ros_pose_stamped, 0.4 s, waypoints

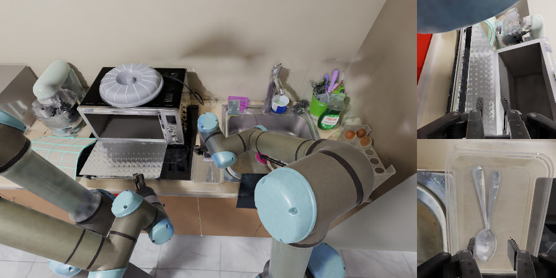R 457 -29 239, 21 0 -98, -3 100 0, 45. L 288 263 308, 76 53 -37, 43 0 90, 24. Camera -126 -48 1101, 62 2 -78, 3 -100 0
right_pose: {position: {x: 0.4575, y: -0.0291, z: 0.2388}, orientation: {x: -0.014, y: 0.994, z: -0.001, w: 0.104}}
right_gripper: {position: 0.0446}
left_pose: {position: {x: 0.2880, y: 0.2626, z: 0.3084}, orientation: {x: 0.472, y: 0.680, z: 0.526, w: 0.196}}
left_gripper: {position: 0.0244}

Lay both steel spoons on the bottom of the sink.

right_pose: {position: {x: 0.4374, y: -0.0345, z: 0.1690}, orientation: {x: -0.023, y: 1.000, z: -0.002, w: -0.001}}
right_gripper: {position: 0.0340}
left_pose: {position: {x: 0.2881, y: 0.2628, z: 0.3084}, orientation: {x: 0.472, y: 0.679, z: 0.527, w: 0.196}}
left_gripper: {position: 0.0246}
